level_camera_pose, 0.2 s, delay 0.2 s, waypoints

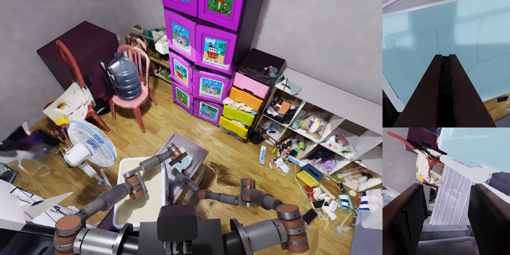R -118 1463 572, -64 34 69, 47 88 0, 31. L -89 1445 644, 14 98 10, 83 -18 54, 0. Camera 1548, 0 84 54, 100 0 0
R471866393436534569547588500031 L478861411514598510583482554000

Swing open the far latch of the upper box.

R478859386436533569528594481032 L477862410514599509582483554000
